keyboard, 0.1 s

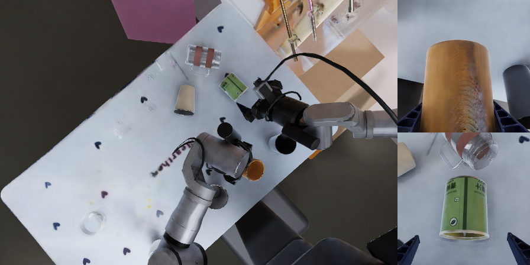R 171 831 180, -56 67 49, 66 0 75, 97. L 152 799 -70, 34 93 -15, 42 -1 91, 68. Camera 930, 0 100 5, 100 0 0

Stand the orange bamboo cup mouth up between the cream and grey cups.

L> a2 x42
